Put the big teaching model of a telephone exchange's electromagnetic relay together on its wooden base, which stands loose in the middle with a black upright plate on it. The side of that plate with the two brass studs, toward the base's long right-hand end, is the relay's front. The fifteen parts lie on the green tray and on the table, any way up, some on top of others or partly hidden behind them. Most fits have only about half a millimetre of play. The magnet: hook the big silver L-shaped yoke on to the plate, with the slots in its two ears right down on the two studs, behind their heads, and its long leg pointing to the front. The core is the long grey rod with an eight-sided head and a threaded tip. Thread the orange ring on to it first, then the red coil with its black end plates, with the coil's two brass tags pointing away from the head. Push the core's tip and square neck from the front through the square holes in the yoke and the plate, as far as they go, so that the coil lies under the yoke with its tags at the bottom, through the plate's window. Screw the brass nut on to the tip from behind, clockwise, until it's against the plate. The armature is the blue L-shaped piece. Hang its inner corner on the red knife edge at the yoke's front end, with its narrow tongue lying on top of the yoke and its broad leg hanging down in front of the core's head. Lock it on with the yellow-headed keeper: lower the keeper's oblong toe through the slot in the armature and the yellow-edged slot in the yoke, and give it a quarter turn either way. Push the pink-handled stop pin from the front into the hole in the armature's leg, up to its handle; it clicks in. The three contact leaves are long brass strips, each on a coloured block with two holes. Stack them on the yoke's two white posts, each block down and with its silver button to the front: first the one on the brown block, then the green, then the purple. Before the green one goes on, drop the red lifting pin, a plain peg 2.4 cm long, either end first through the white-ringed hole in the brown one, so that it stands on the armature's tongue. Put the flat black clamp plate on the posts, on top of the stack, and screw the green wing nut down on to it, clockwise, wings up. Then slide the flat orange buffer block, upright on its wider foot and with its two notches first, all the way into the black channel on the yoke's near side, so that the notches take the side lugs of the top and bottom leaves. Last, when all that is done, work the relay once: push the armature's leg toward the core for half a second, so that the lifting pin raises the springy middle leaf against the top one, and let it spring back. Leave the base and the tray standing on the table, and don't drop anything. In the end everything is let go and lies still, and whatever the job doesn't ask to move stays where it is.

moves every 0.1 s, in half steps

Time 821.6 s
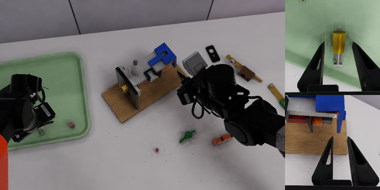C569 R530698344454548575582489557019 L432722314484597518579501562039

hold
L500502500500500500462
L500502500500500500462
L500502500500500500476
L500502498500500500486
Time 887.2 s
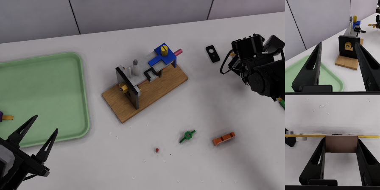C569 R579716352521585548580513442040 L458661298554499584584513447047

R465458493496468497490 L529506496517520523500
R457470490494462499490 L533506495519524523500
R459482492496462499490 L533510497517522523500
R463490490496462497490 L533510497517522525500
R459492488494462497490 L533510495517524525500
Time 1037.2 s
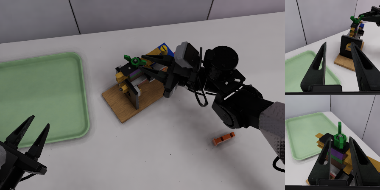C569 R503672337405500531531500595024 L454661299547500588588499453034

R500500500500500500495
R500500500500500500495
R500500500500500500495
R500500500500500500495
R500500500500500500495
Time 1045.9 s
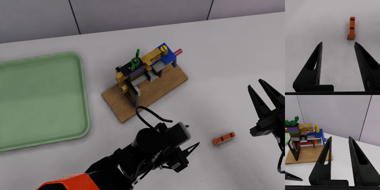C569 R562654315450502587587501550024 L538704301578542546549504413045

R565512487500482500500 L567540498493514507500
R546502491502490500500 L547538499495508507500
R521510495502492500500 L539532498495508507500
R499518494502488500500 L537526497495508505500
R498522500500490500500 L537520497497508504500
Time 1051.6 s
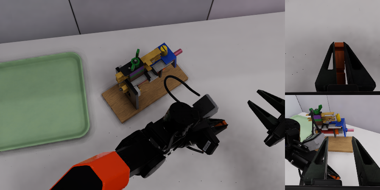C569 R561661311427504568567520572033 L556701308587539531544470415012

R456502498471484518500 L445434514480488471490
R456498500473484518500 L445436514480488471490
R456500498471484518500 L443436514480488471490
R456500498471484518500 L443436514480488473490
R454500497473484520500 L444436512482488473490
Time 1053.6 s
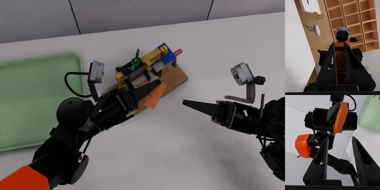C569 R525659307404493525503594535033 L514657318585494552507403477012

R486504500491494505500 L490488501
R484504500489494506500 L494494499
R482504499489494506500 L496496499
R482504499487494506500 L496494499
R482504499487494506500 L496494499
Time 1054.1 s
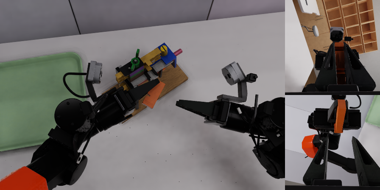C569 R522659306403490521495596526033 L514656318585493553506403477012

R484504500491496505500 L496496501
R490504501
R496502501
hold
hold
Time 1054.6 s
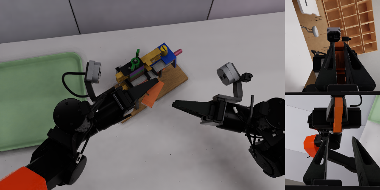C569 R521660306403489520494597524033 L513656318584493553506403477012

hold
R481494505502502502493
R466492511502502502493
R464494509502500500495
R470498510
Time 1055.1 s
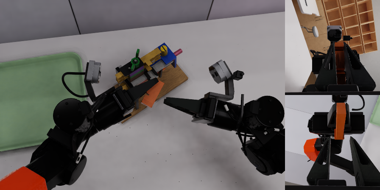C569 R515659308403488521493597524027 L513656318584493553506403477012

R475498508
R477498507
R483500506
R485500504
R485498504
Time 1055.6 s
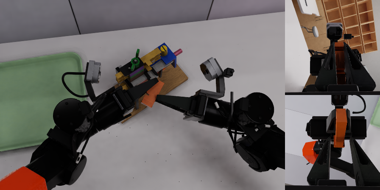C569 R511658309403488521493597523027 L513656318584493553506403477012

R485498504
R485498506
R489500504
R494500501
hold
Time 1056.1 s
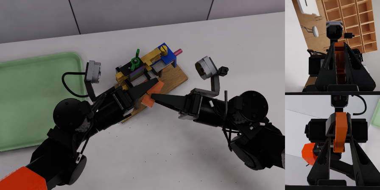C569 R509658309403488521493597523027 L513656318584493553506403477012

R500498502502500500474
R500498502502500500474
R500498502502500500487
R500500500502500500489
R500500500502500500489
R500500500500500500490
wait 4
L500500498500500500515
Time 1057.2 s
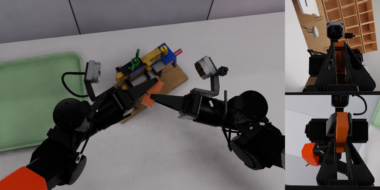C569 R508658309403488521493597524012 L513656318584493553506403477013

L500500498500500500515
L500500500500500502512
hold
hold
hold
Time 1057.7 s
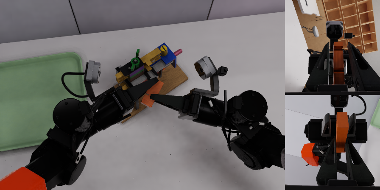C569 R508658309403488521493597524012 L513656318584493554507403477025

hold
L480502485
L460504472500502500500
L444502466
L440500467
R503510508512506490490 L443500473510492512500
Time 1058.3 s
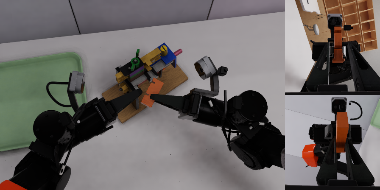C569 R508659310403489521495597525012 L504657312584494553509403476025

R507518519521512479490 L444502484521486523500
R509518522522514477490 L446498484524484526500
R509512520524516477490 L446498484523484526500
R506514515526514477490 L448498484522486528500
R504514513526512477490 L448498484524486528500
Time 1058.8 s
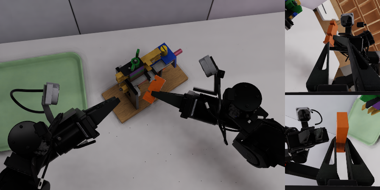C569 R510666315406505533520587544012 L492659308579502562535416458025

R504514513524512477490 L448498484524484526500
R504516515524512475490 L446500484523484526500
R504516517524512475490 L446500484522486528500
R504518517522514475490 L445500486522484528500
R504520517524514475490 L447500486524484526500
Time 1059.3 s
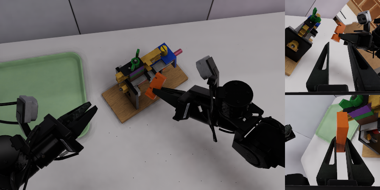C569 R511673320413519546545569557012 L480659305569506572559439448025

R504518515524512477490 L448500484524484526500
R504520517524512477490 L448502484522484528500
R502522516524512475490 L448502484522484528500
R502524516522512475490 L448500484524486526500
R502528516522512475490 L448500484524486526500
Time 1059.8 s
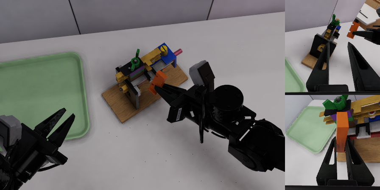C569 R513677324425525561565542563012 L467660302558506581578468446025

R503526519522512475490 L445500486524484528500
R502526516520512475490 L450498484523486526500
R501518508513508484490 L467498489514490514500
R499516506510504487490 L473500492512492512500
R501514508512506488490 L473502492512492514500
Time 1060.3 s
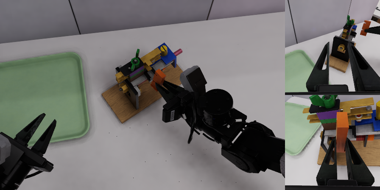C569 R514681328435526571576521562012 L458660300550502587587491451025

R501516508512506488490 L473504492510492514500
R499518506510504489490 L479502493508494511500
R499512504505504493490 L484500496507496507500
R499512504505504491490 L492500499
R501512506510506487490
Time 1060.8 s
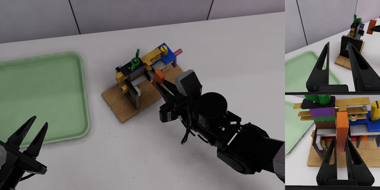C569 R514684330440526576580509559012 L455660299547500589589500453025

R501516508512506488490
R501516508512506488490
R501516504505504491490
R498510500
R498504498
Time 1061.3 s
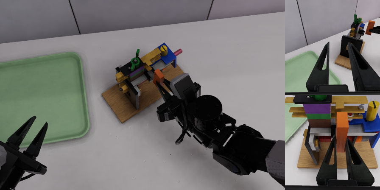C569 R514686331445525580582500557012 L454660299546500589589500454025

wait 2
R499500504
R499500508498500500490
R497502508
R495498509
R497498506
R499500504
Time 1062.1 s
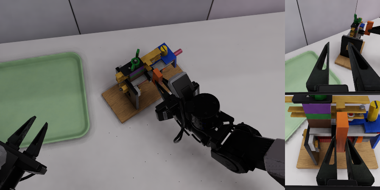C569 R514686332445526579582500557012 L454660299546500589589500454025

hold
hold
R497498504
R497496506500500502490
R495496507
R495496509
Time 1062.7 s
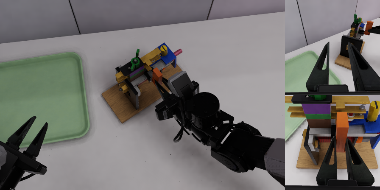C569 R514686332445527579582500557012 L454660299546500589589500454025

R493498509
R492498511
R492498513
R492500513
R494500511
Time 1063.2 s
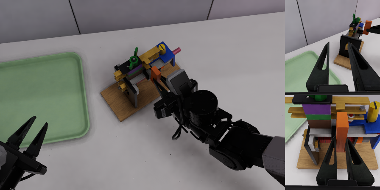C569 R513686334445526579582500557012 L454660299546500589589500454025

R497500508
hold
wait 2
R503500496
R505500491
R504498488
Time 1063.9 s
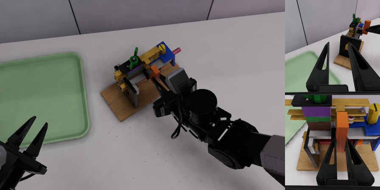C569 R512686334444525579582501557012 L454660299546500589589500454025

R503500490
R503498494
R501500496
R501500496
R501500496
R501500496
hold
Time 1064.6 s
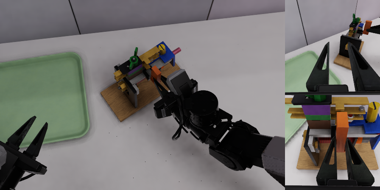C569 R513686333445526579582501557012 L454660299546500589589500454025

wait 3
R498498502
R497498504
R497500506
R499500508
R495500507
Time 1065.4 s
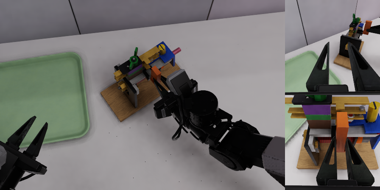C569 R513686333445526579582500557012 L454660299546500589589500454025

R491500507
R495502509
R501504510
R501500508502500500490
R501494508
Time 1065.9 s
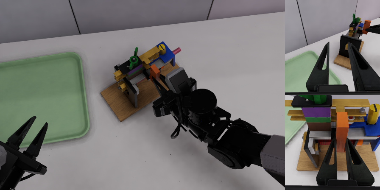C569 R512686334444525579582501557012 L454660299546500589589500454025

R497496506
R495498503
R493500503
R493502505
R497502508
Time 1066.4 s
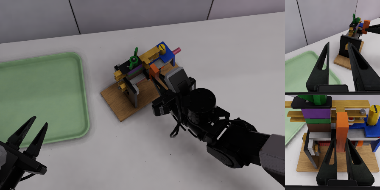C569 R512686335445525579582501557012 L454660299546500589589500454025

R501502510
R501500508
R499500506
R499500504
R499500504
R499500504
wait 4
R497500504
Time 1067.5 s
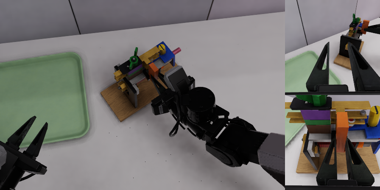C569 R511686335444525579582501557012 L454660299546500589589500454025

R495500509500500498490
R492502511
R492502511
R492502511
R492502511
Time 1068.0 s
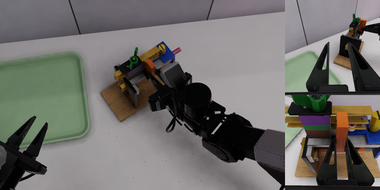C569 R510686338444525579582500557012 L454660299546500589589500454025

R495502507
R497502504
R497502504
R497502504
R497502504
R497502504
R497502504
R497502504
R497502504
R497502504
R497502504
R497502504
R497502504
R497502504500500500515
R497502504500500500515
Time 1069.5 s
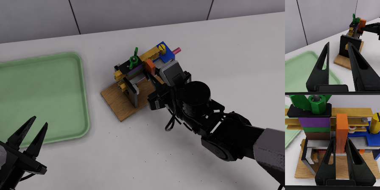C569 R509686339445525579582500557019 L454660299546500589589500454025

R498504502498500500512
R499504496
hold
hold
hold
hold
